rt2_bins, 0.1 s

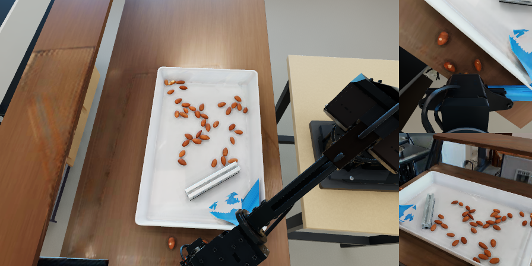R 310 245 14, 0 0 -100, -79 -62 0, 15. Camera 320 241 541, 2 -44 -90, -100 -4 0

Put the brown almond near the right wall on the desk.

0 128 128 128 128 128 128 121
